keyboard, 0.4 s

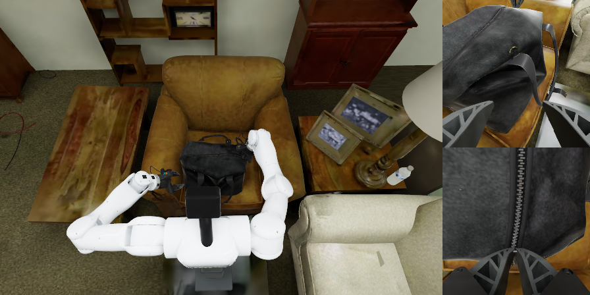R 144 1364 728, -24 97 8, -7 -10 99, 10. L -210 1306 550, 66 67 35, 44 3 -90, 66. Camera 1755, 1 87 50, 100 -1 0

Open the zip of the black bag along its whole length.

R> a28 r12 s1 x10 L> a2 r17 w35 k1 e5 j7 x13
